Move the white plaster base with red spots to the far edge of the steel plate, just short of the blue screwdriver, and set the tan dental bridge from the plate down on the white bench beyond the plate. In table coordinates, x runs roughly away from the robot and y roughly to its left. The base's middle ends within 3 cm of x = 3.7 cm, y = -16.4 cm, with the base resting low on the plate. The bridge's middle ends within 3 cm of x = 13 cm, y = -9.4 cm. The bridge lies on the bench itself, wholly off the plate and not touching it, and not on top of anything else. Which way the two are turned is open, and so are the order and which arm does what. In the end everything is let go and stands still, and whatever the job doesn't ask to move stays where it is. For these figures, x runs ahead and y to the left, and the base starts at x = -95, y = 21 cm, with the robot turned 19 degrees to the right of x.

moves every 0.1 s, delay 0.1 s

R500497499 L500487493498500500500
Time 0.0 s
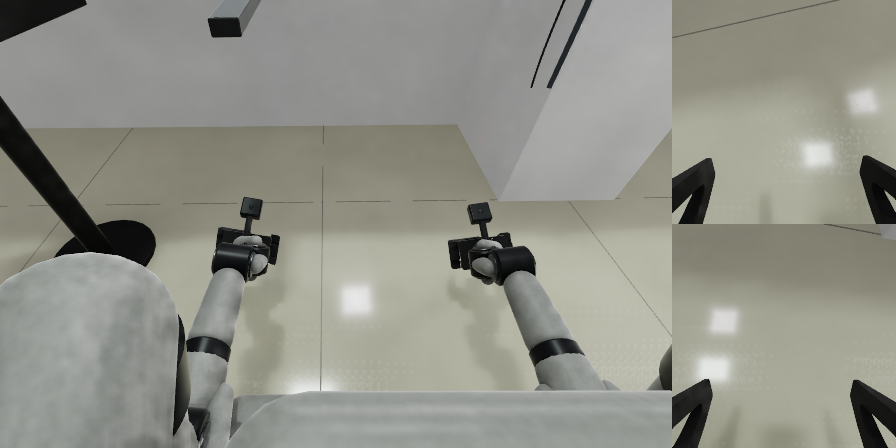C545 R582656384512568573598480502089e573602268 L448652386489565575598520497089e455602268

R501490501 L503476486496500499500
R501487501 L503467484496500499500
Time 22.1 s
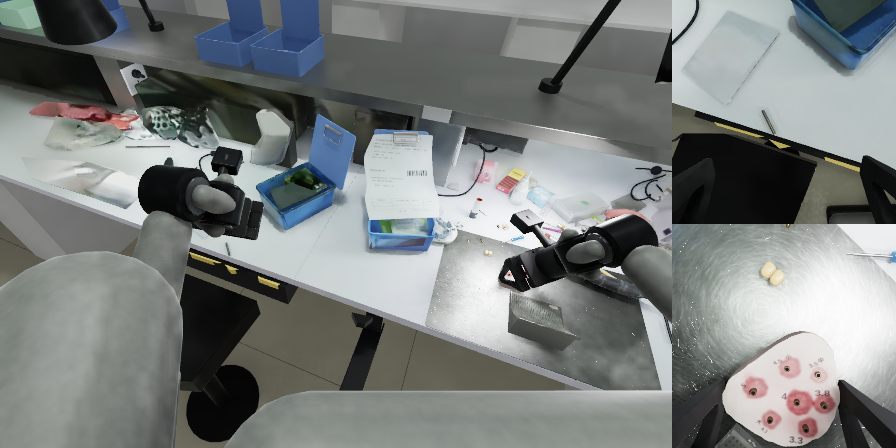C545 R594646356486591539593499537071e609579259 L448611363490579561598518493089e442598265

R499490500500500500494
R500481500500500500504
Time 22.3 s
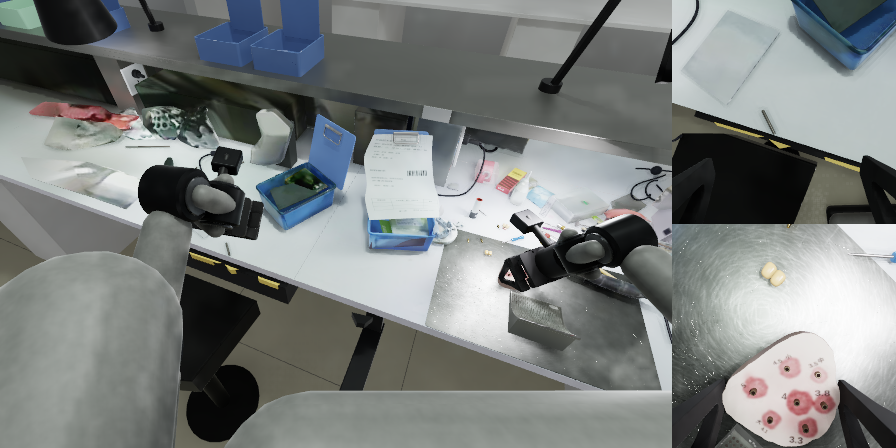C545 R594646356486591538593499537071e609579259 L448611363490579561598518493089e442598265

R500483500
R502491502
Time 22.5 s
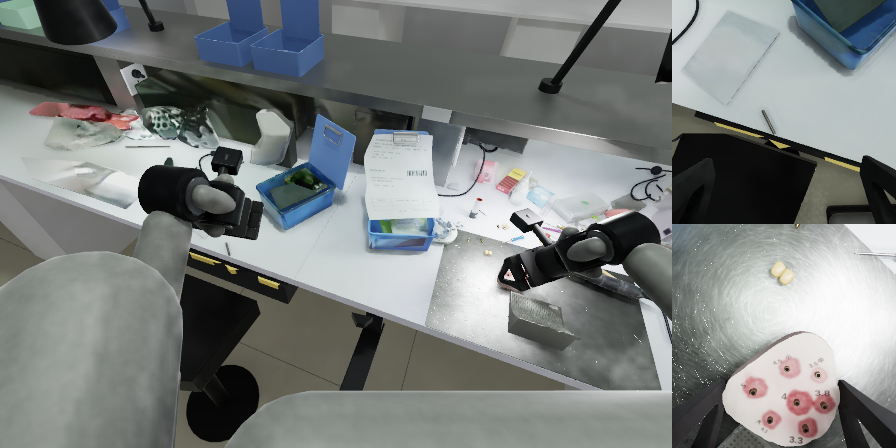C545 R593644355484591538593501537071e609579258 L448611363490579561598518493089e442598265

R502496501
R502496501
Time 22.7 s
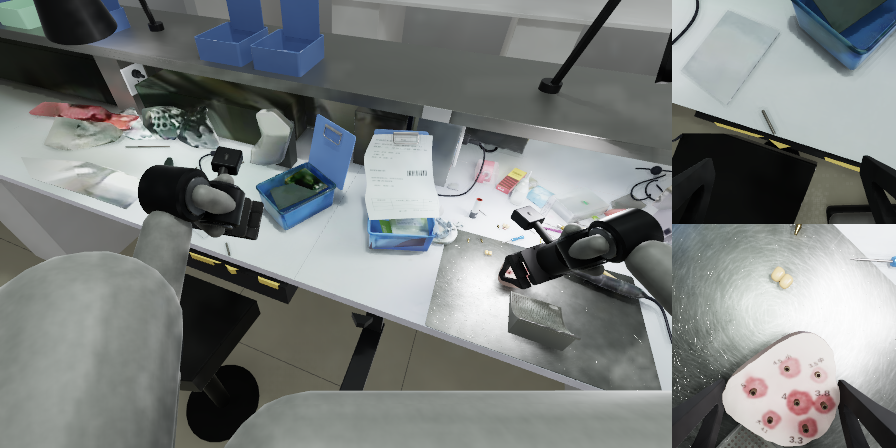C545 R593643355485591538593500537071e609579258 L448611363490579561598518493089e442598265

R502496501
R502496501
R501496501
R501496501
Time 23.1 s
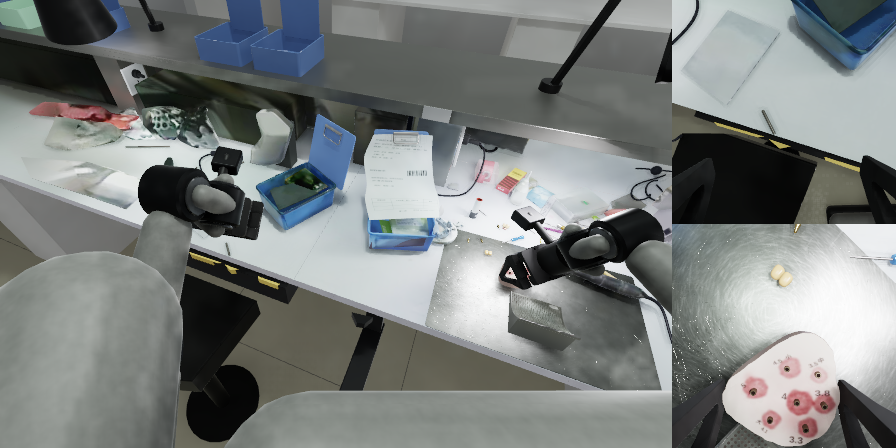C545 R593643355485591538593501537071e609579258 L448611363490579561598518493089e442598265

R501497502
R500497501
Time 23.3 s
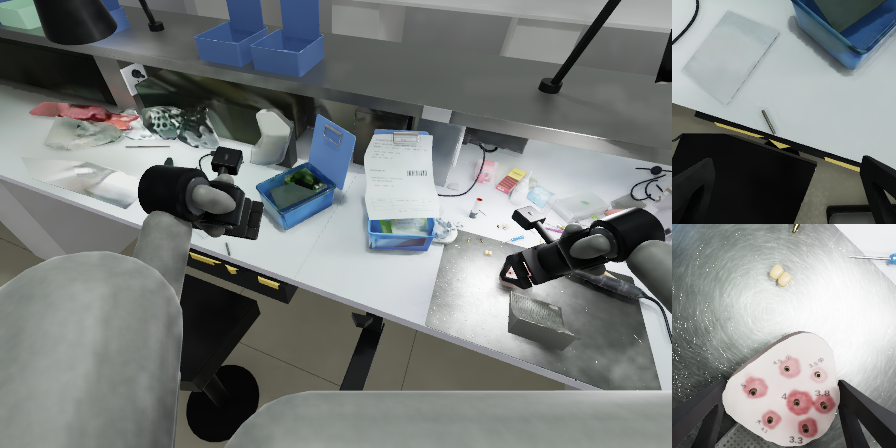C545 R594643355485591538593500537071e609579258 L448611363490579561598518493089e442598265

hold
hold
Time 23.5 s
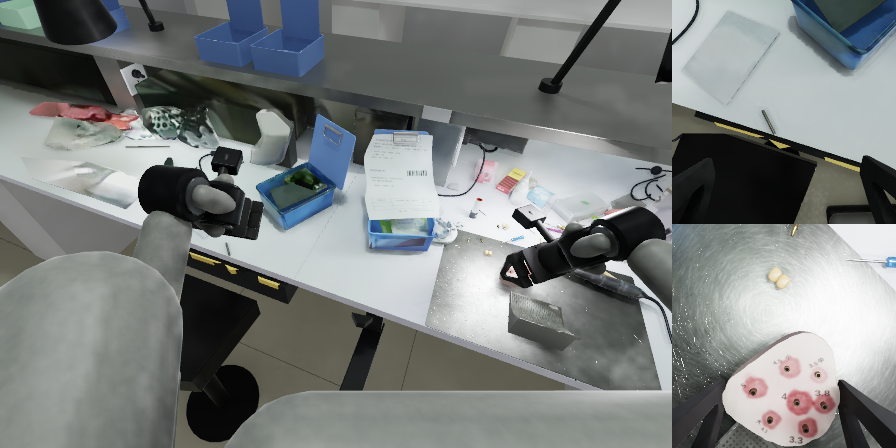C545 R594642356485591538593500537071e609579259 L448611363490579561598518493089e442598265

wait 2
R506500507
R512500514
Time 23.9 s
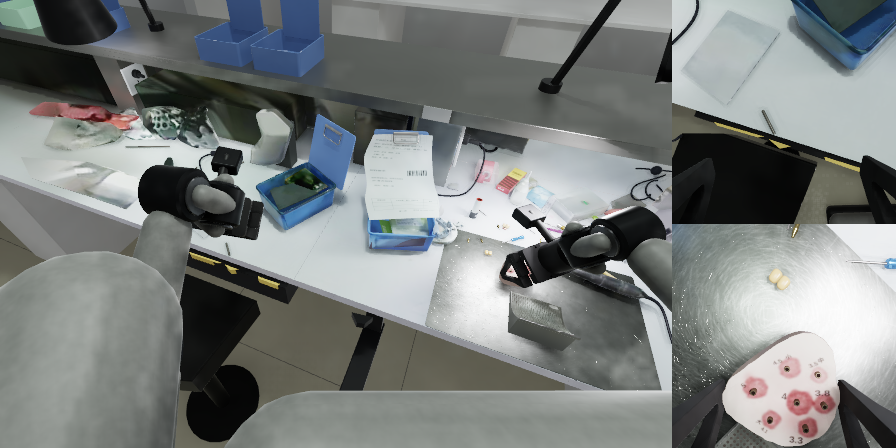C545 R594642356485591538593500537071e609578259 L448611363490579561598518493089e442598265

R519498521
R517497522
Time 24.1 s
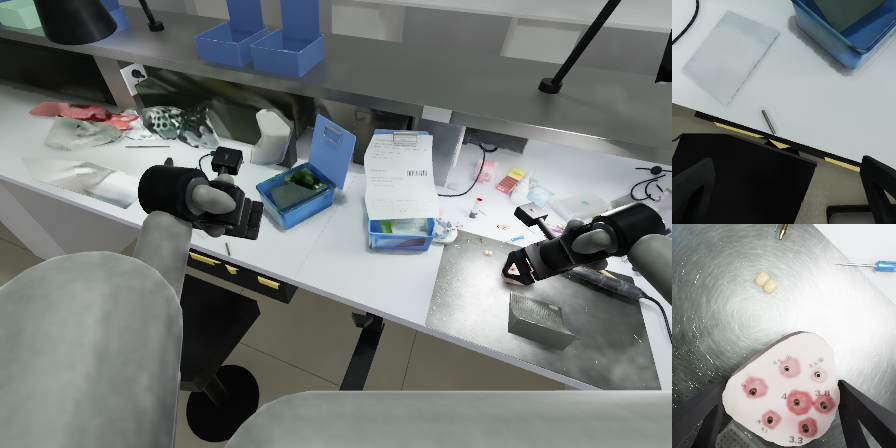C545 R597643358485592537593501537071e609577261 L448611363490579561598518493089e442598265

R514496521
R509498517
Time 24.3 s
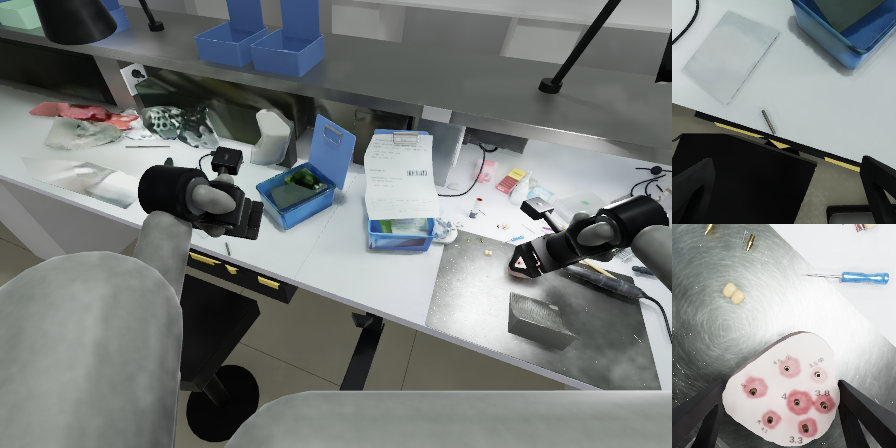C545 R601642362486592538593500536071e610575265 L448611363490579561598518493089e442598265

R505498511
R503502507
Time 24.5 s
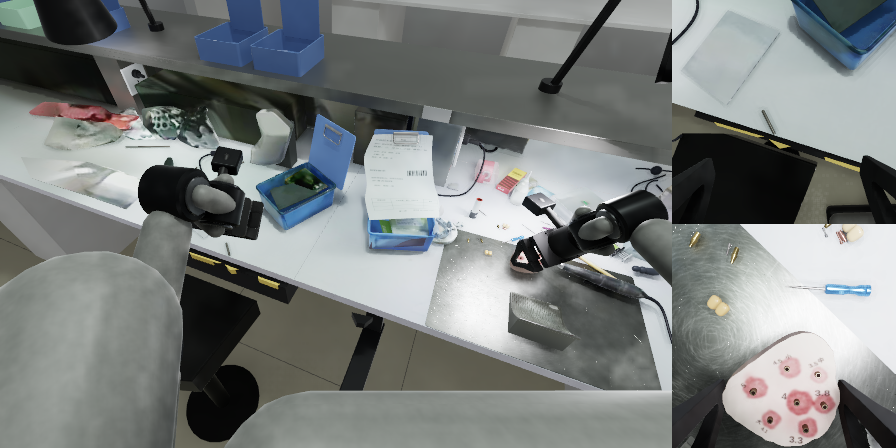C545 R603642365486591538593500536071e609574267 L448611363490579561598518493089e442598265

R502506506
R502508504
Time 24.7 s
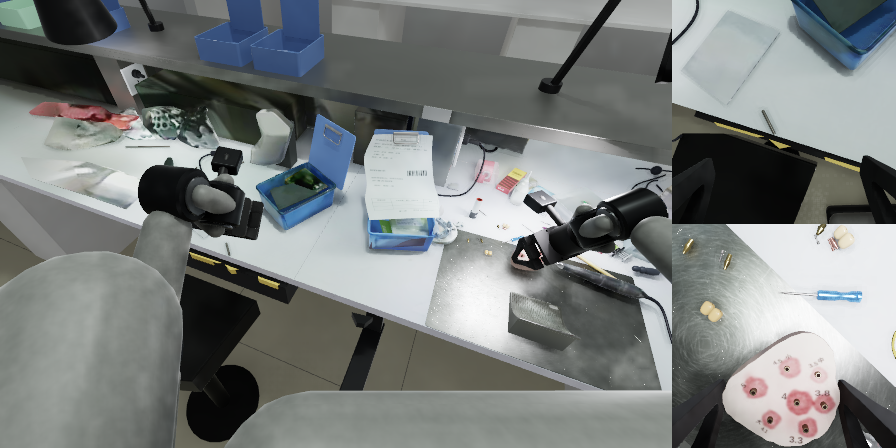C545 R603642366486591538593499536071e609573268 L448611363490579561598518493089e442598265

R501506505
R501505506
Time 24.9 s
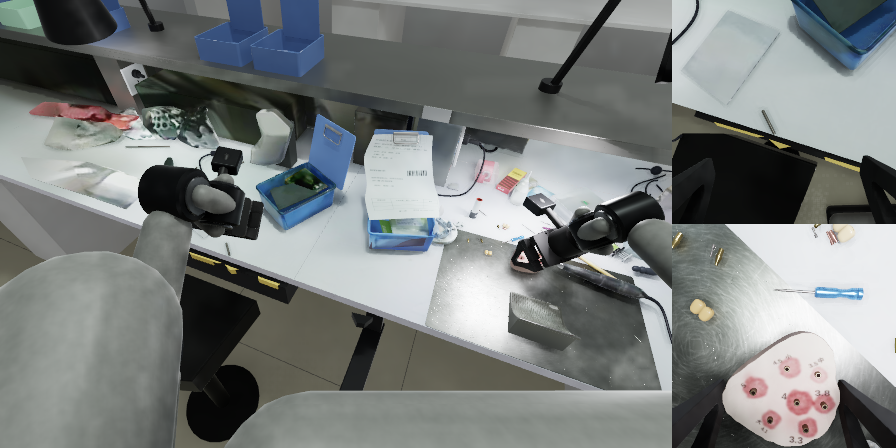C545 R604644366486591538593500536071e608574269 L448611363490579561598518493089e442598265

R501504505
R500504502
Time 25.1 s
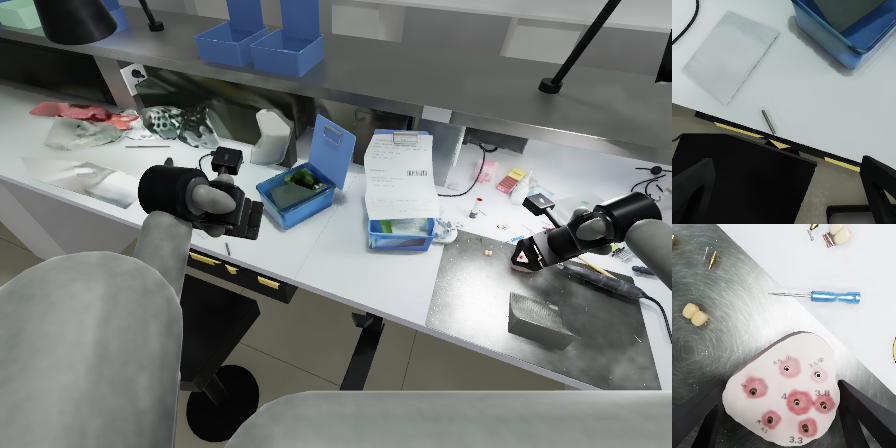C545 R605645367486591538593500536071e608574269 L448611363490579561598518493089e442598265

R498503502
R498503501
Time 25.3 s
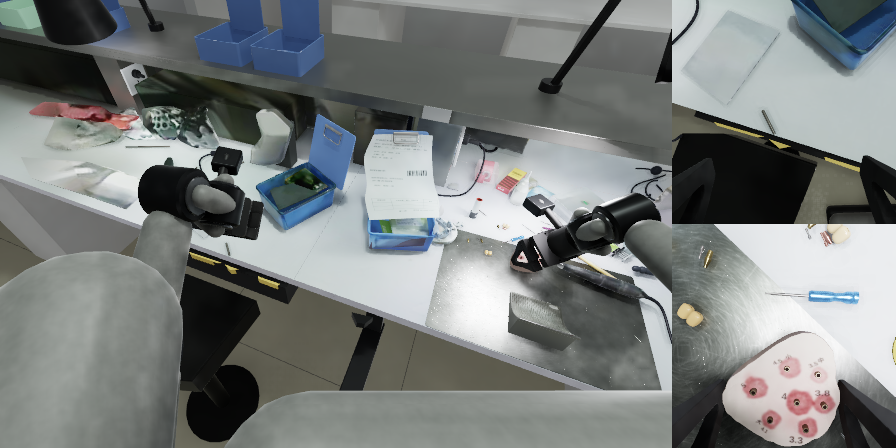C545 R605646367486591538593499536071e607574270 L448611363490579561598518493089e442598265

R499502501
hold
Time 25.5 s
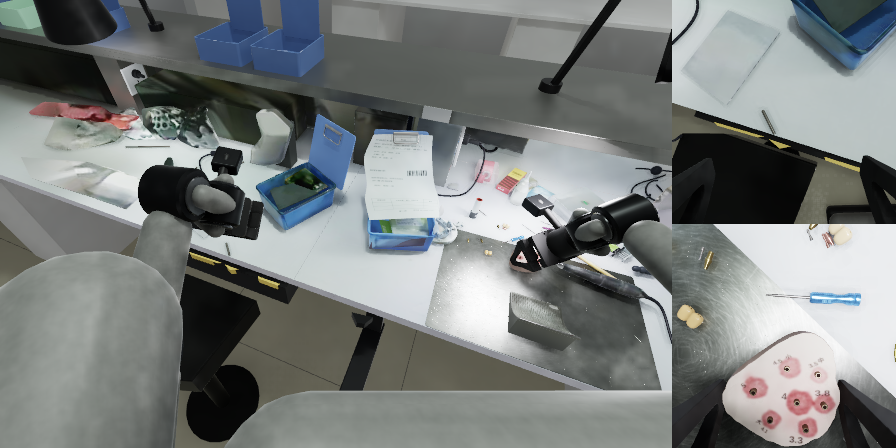C545 R605646368486591538593499536071e607574270 L448611363490579561598518493089e442598265

hold
hold
hold
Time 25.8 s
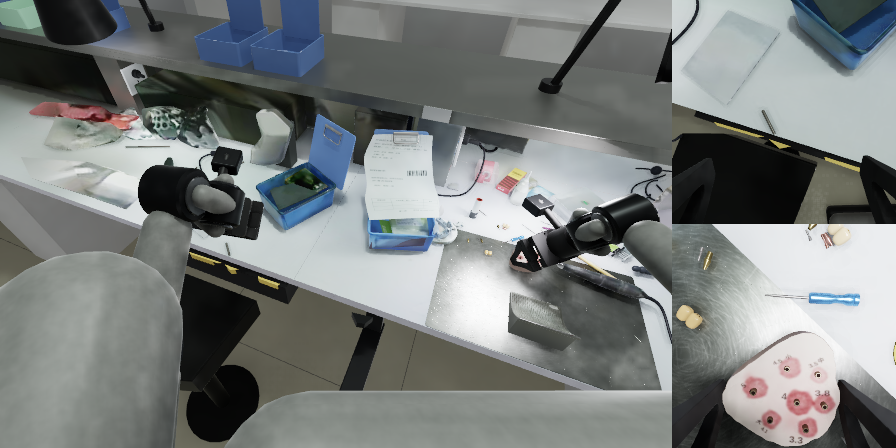C545 R605646368486591538593499536071e607574270 L448611363490579561598518493089e442598265

hold
R498501499
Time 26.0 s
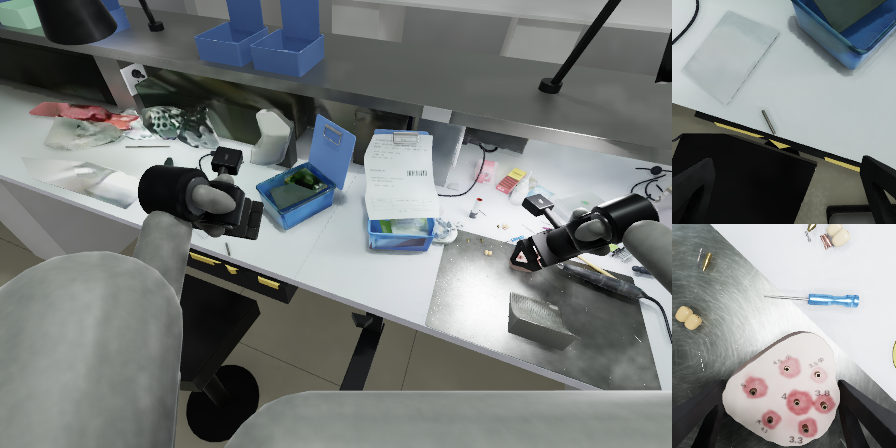C545 R605646368486591539593499536071e607574270 L448611363490579561598518493089e442598265

R498501499
hold
R499500499500500500520
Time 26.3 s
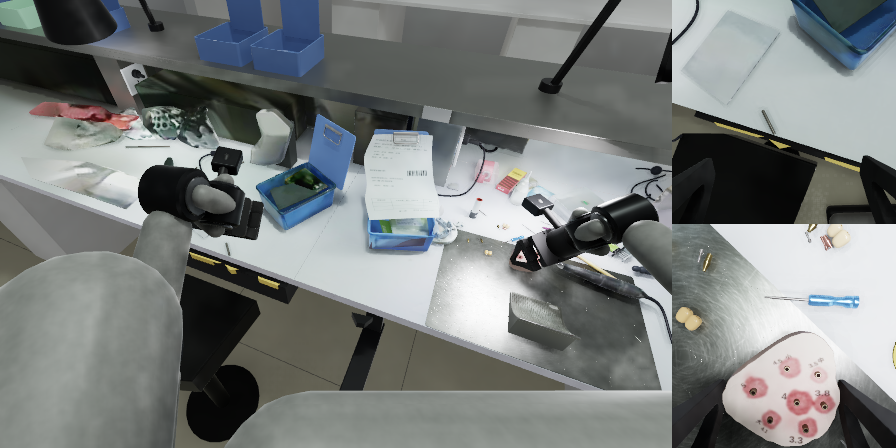C545 R605646368486591539593499536071e607574270 L448611363490579561598518493089e442598265

R500500499500500500520
R500499500500500500514
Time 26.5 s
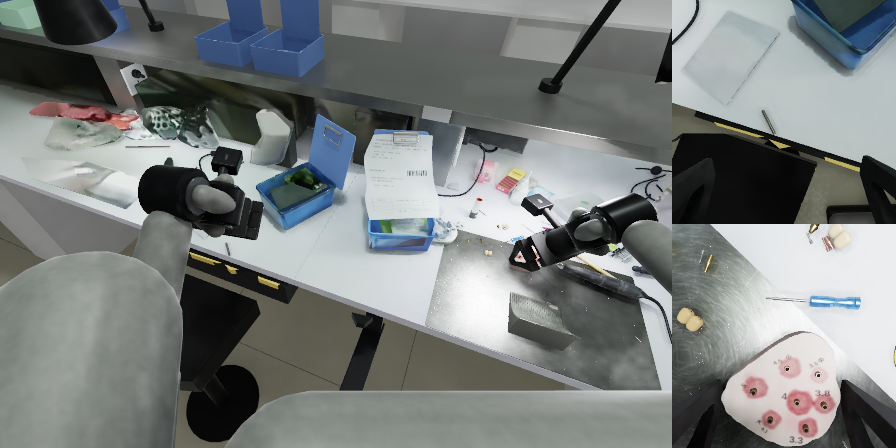C545 R605646368486591539593499536081e607574270 L448611363490579561598518493089e442598265

hold
hold
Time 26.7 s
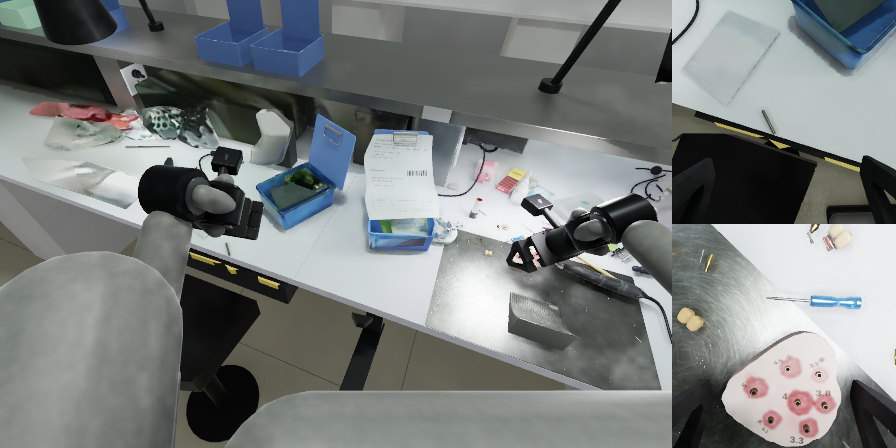C545 R604646368486591539593499536089e607574270 L448611363490579561598518493089e442598265

R501498500
hold
R501495500
R501493500
R500489500
R500485501
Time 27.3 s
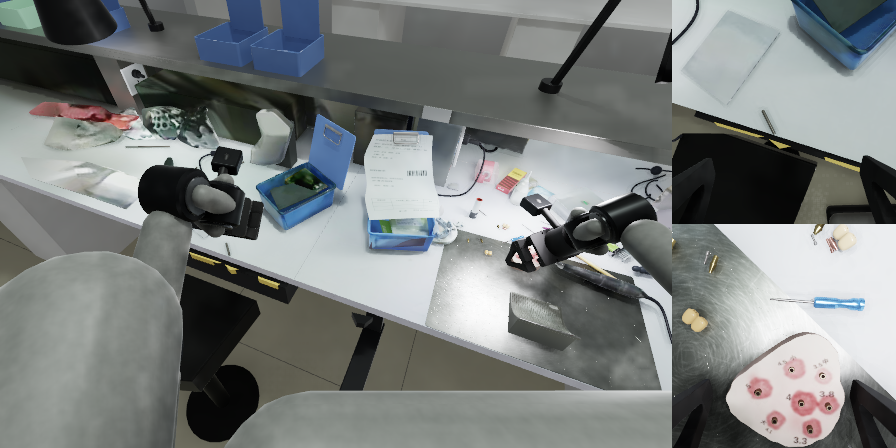C545 R604645368485591538593500537089e607574270 L448611363490579561598518493089e442598265

R500481502500503500500
R498480502500505500500
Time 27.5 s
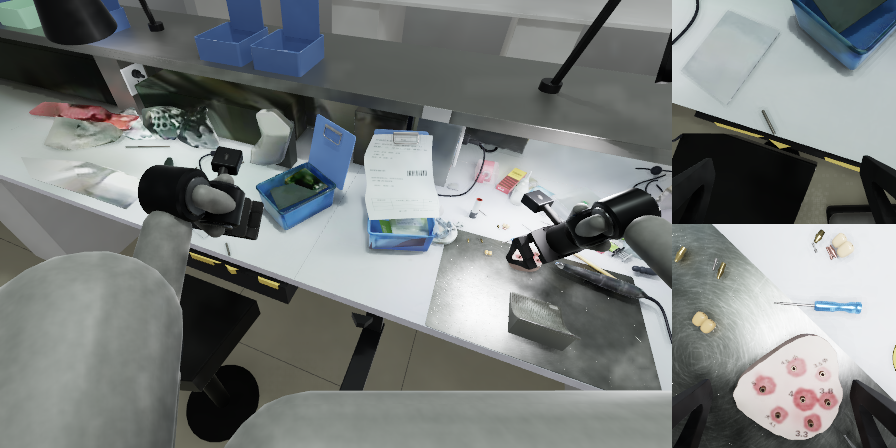C545 R603643368485591538593500536089e608573270 L448611363490579561598518493089e442598265

R490482505501511500496
R484487506501517500500
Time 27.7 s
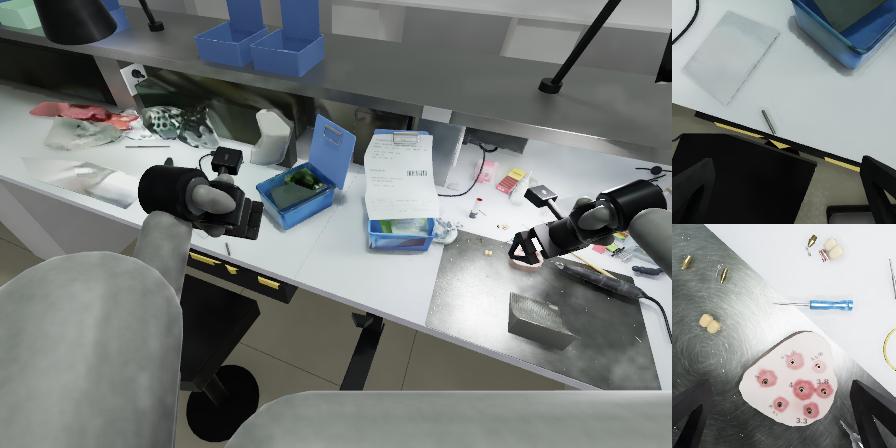C545 R604639368488591539595500531088e607574270 L448611363490579561598518493089e442598265

R473497506500519501484
R469503505499519502486
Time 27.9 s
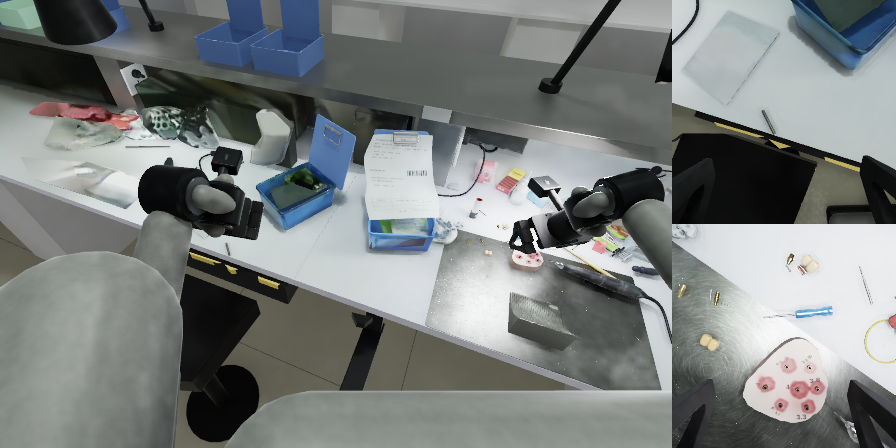C545 R602636370495591541598498518082e603579272 L448611363490579561598518493089e442598265

R470502506500519503480
R473499508501518502488
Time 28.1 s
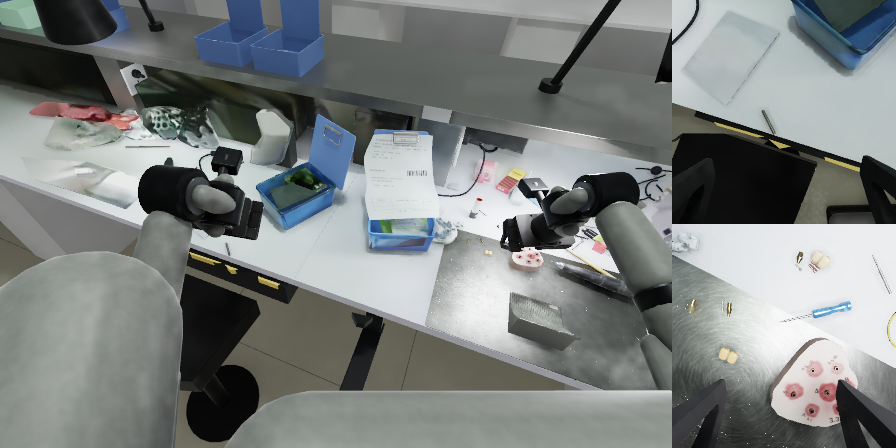C545 R597637371500592540600498505068e594587274 L448611363490579561598518493089e442598265

R480499505501511502493
R484502504500510501488
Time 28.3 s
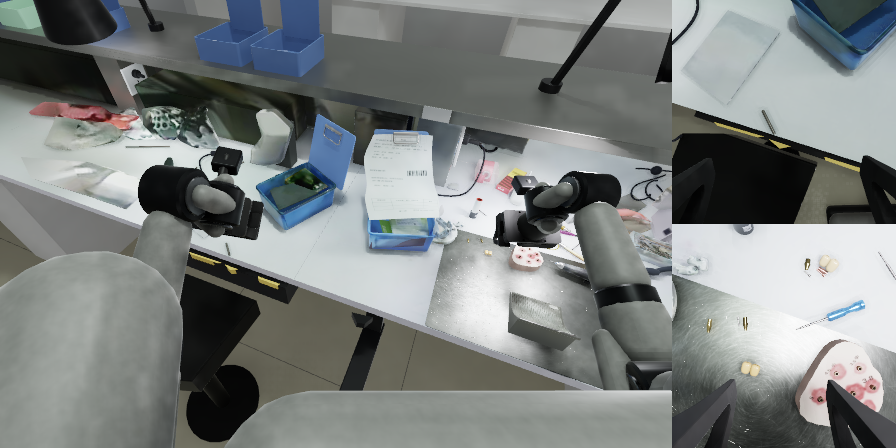C545 R591637372503591541600500494058e585592276 L448611363490579561598518493089e442598265

R492503502500513500488
R489502503500513501493e455510511
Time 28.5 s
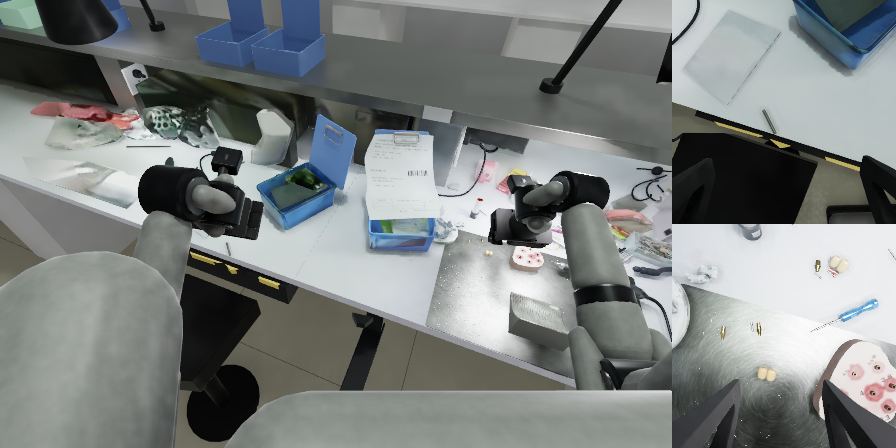C545 R590637373506591541599499486049e578594278 L448611363490579561598518493089e442598265

R488507501499511501487e457508509
R491507500500512502487
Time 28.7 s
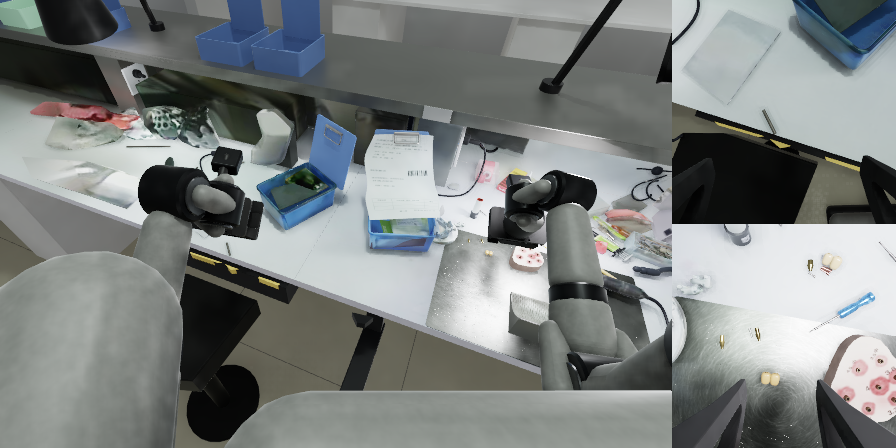C545 R589638374511591540597498477042e570596280 L448611363490579561598518493089e442598265

R492506501500512502493
R497505500500509500500
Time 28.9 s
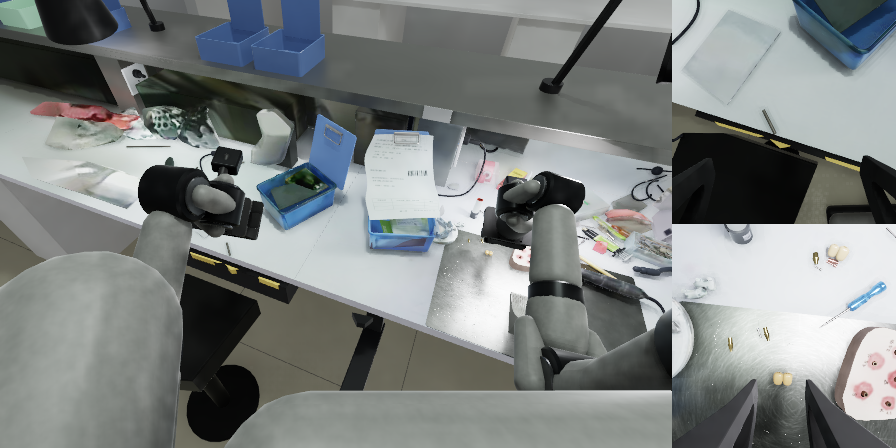C545 R587639374512591539595500470031e563597281 L448611363490579561598518493089e442598265

R497506499499504500500
R501505499500503500500e486499503
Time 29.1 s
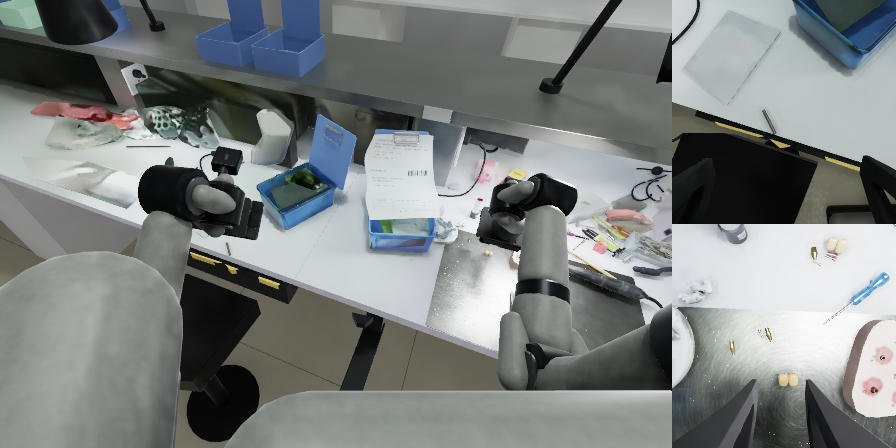C545 R586640374514591539594501466031e559597282 L448611363490579561598518493089e442598265

R503504499e488499502
R498502500
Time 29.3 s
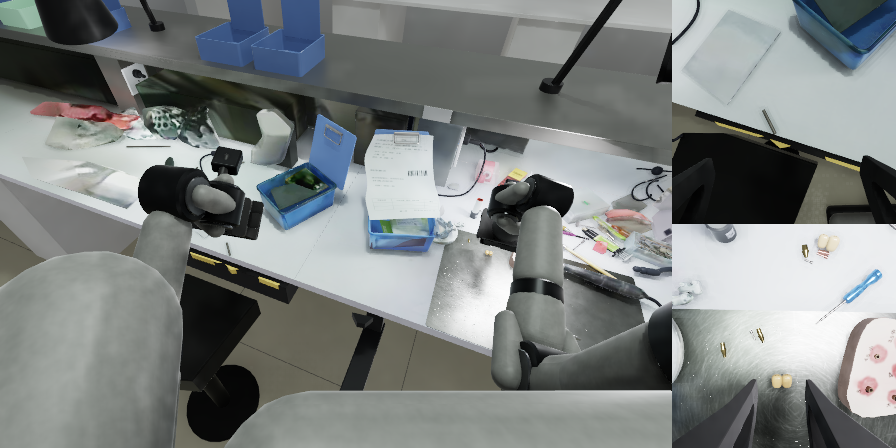C545 R587641374516591537593499463031e557597283 L448611363490579561598518493089e442598265

R498499501
hold
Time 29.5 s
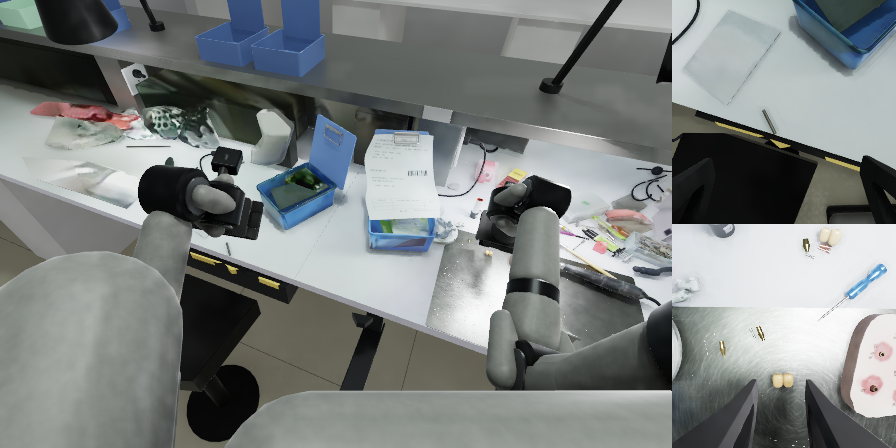C545 R587642374516591537593499463031e556597283 L448611363490579561598518493089e442598265

hold
R500505500
R501511500
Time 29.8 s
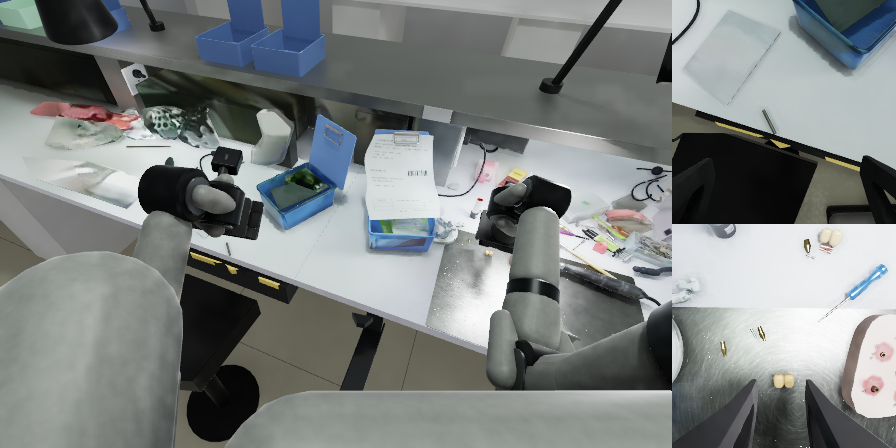C545 R587642374516591538593500463031e556597283 L448611363490579561598518493089e442598265

R501515498
R500517497
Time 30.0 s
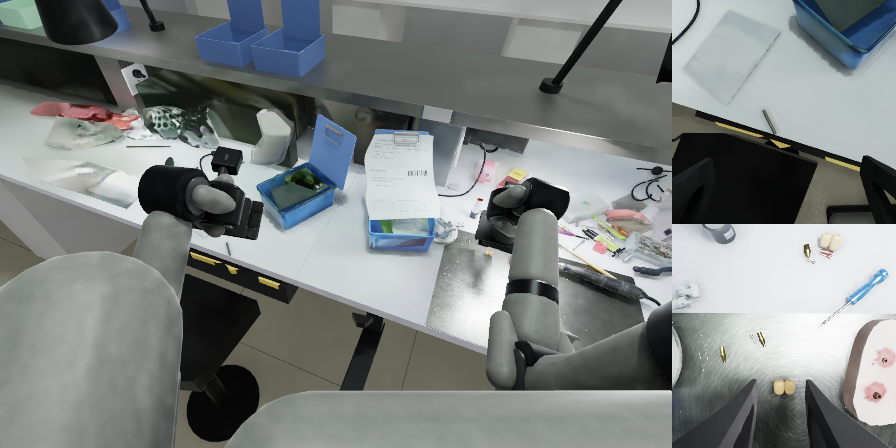C545 R587643374516591539593500463031e556597283 L448611363490579561598518493089e442598265

R500511498e490499501
R500506499e488498503
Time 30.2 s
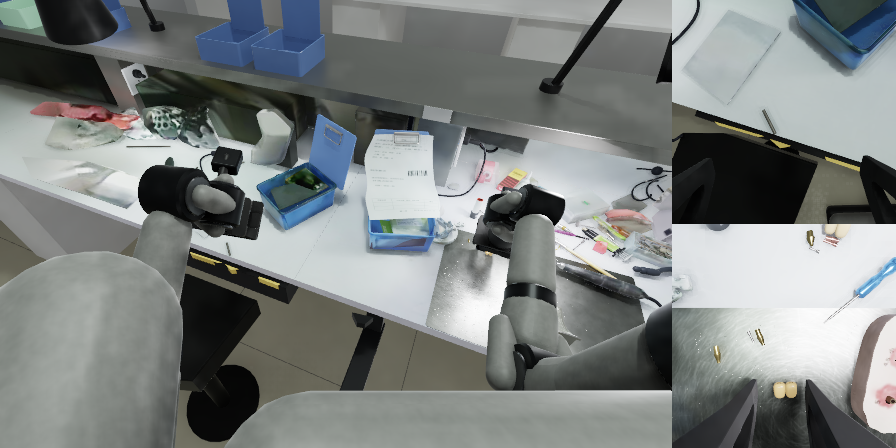C545 R587646374516591538593500463031e555598282 L448611363490579561598518493089e442598265

R499502499499500500495
R498500500500500500495
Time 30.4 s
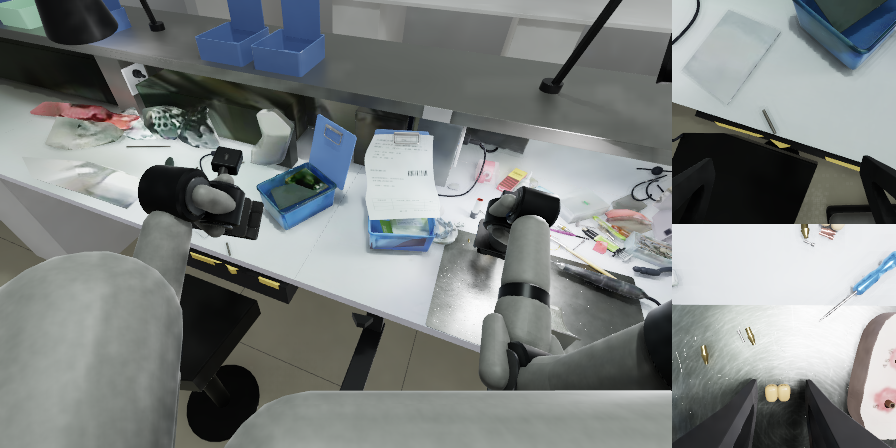C545 R587648374516591538593499463030e554597283 L448611363490579561598518493089e442598265

R501499500500500499492
R501499499500500500492
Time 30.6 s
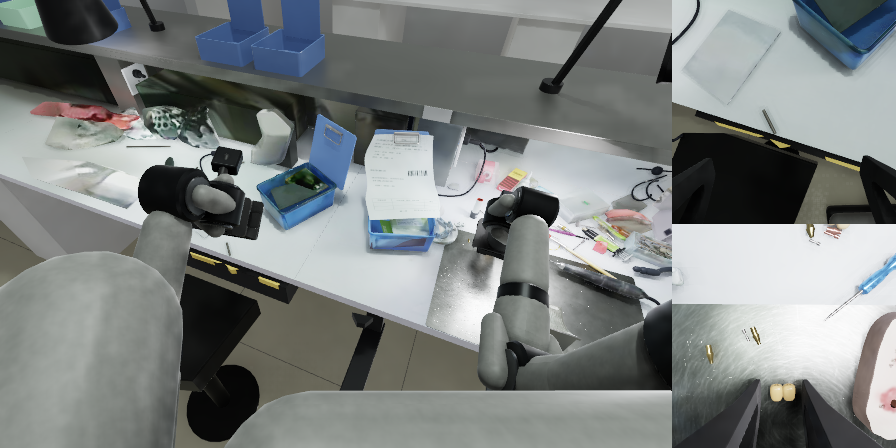C545 R587648374515591538593500463025e553597283 L448611363490579561598518493089e442598265

R501499499500500500492
R501500499499500500492
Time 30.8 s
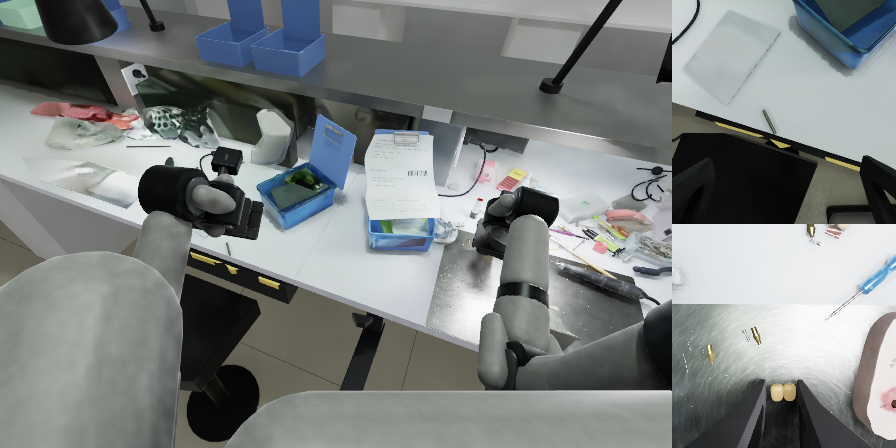C545 R587648374515591538593500463019e553597283 L448611363490579561598518493089e442598265

R501500499499500500493
R501499500500500500494
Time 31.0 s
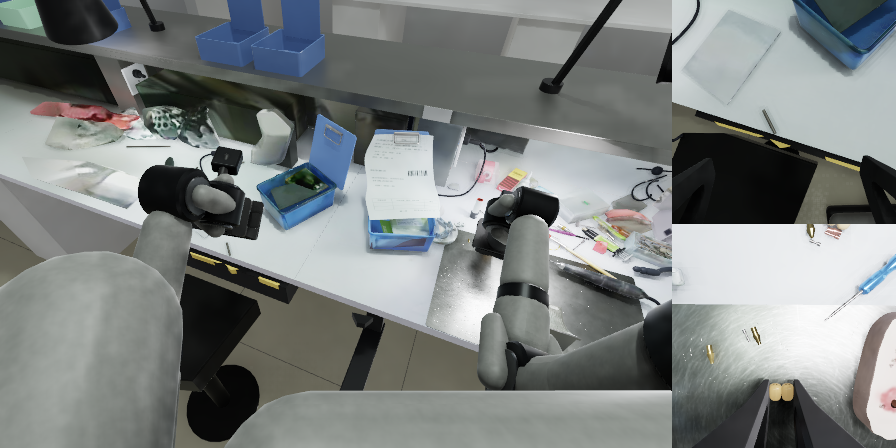C545 R587648374515591538593500463015e553597283 L448611363490579561598518493089e442598265

R500499500500500500495
R500499501500500500495
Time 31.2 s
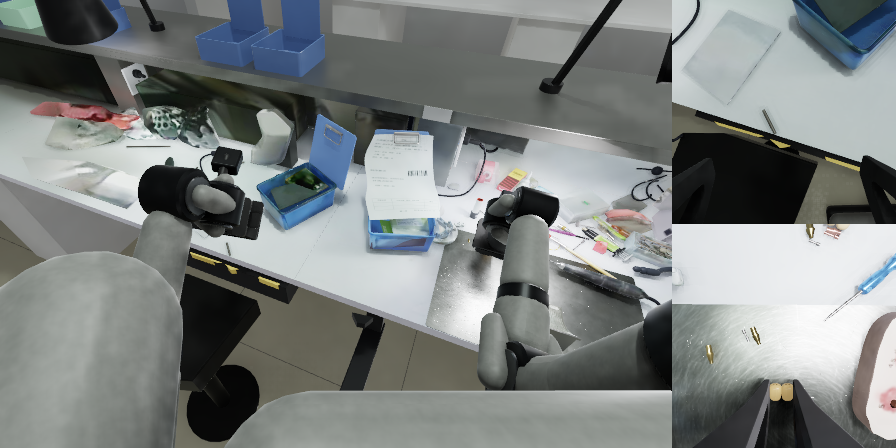C545 R587648374515591538593500463015e553597283 L448611363490579561598518493089e442598265

R500493500500500500506
R500488500
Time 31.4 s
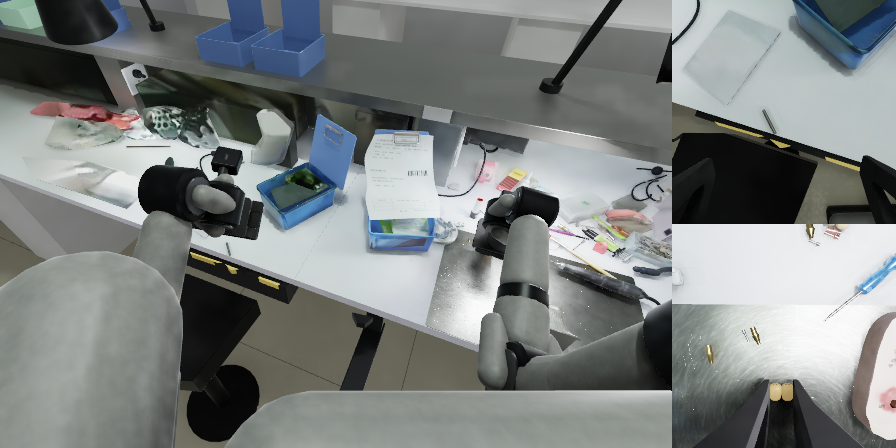C545 R587648374515591538593500463015e553597283 L448611363490579561598518493089e442598265

R501485500
R501484501
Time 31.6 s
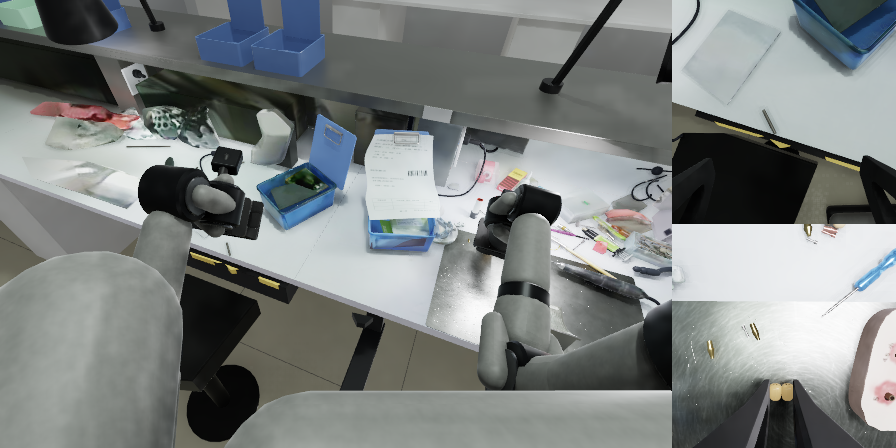C545 R587646373515592537593500463015e553597283 L448611363490579561598518493089e442598265

R500488502
R500492503
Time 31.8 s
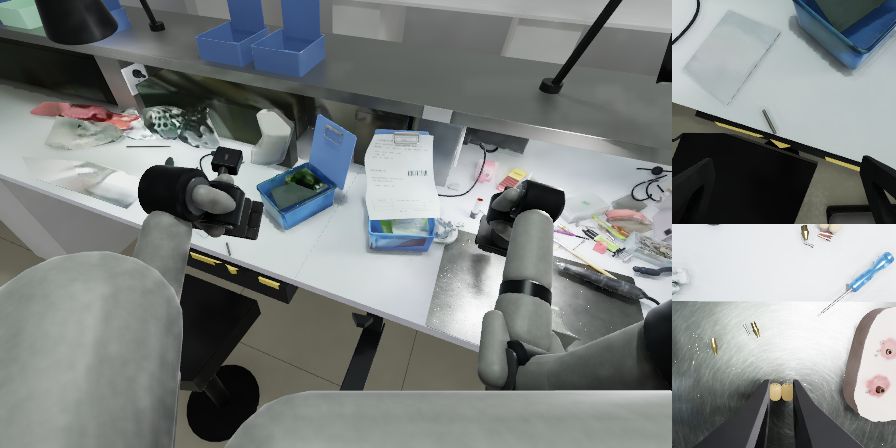C545 R587644373515592537593500463015e553597283 L448611363490579561598518493089e442598265

R500497501
R500497501
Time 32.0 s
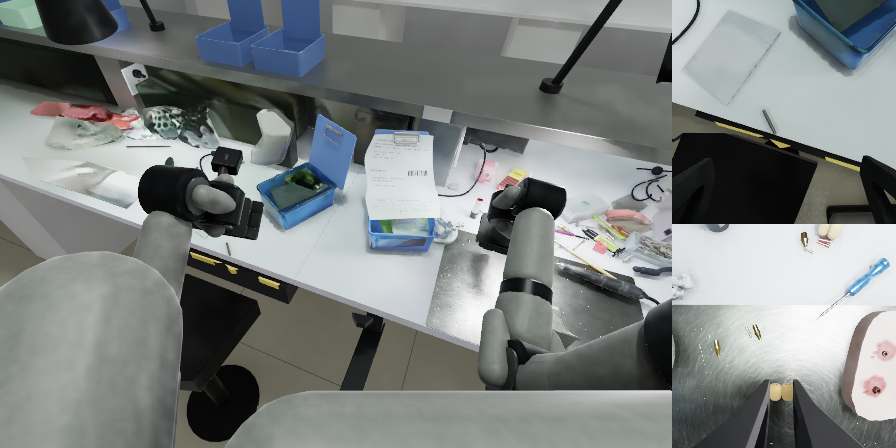C545 R587643373515592537593500463015e553597283 L448611363490579561598518493089e442598265

R500497501e495498502
R499497501
R498497502
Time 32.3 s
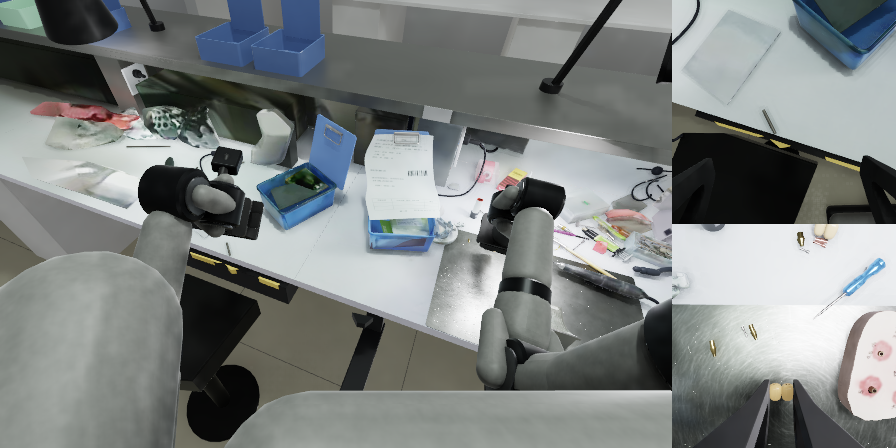C545 R588643373516592537593499463015e553597283 L448611363490579561598518493089e442598265

R499498501
hold
